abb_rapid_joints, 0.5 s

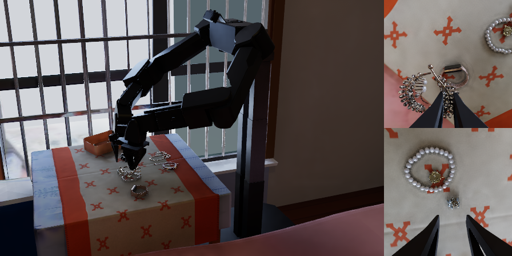R joints -59 4 88 -49 -41 33 45, 619 50 57, 16 25 -96, 99 -3 15, 34. L joints 54 -40 -74 75 61 -6 -68, 614 249 112, 14 -4 -99, -66 -75 -6, 12. Torso joints 40. Base. Camera 913 1698 795, -32 -88 -34, -94 34 0
T_ROB_R: MoveAbsJ [-59.4,4.0,87.7,-49.0,-41.0,32.9,45.2], vmax, fine, tool0;
T_ROB_R: g_MoveTo 34.4;
T_ROB_L: MoveAbsJ [54.3,-40.0,-73.5,74.8,60.5,-6.2,-67.7], vmax, fine, tool0;
T_ROB_L: g_MoveTo 11.5;
Set_torso [40.0];
Set_base [0.0,0.0,0.0];

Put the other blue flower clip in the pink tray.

T_ROB_R: MoveAbsJ [-59.8,1.6,89.0,-44.4,-39.2,34.2,42.0], vmax, fine, tool0;
T_ROB_R: g_MoveTo 36.3;
T_ROB_L: g_MoveTo 4.1;
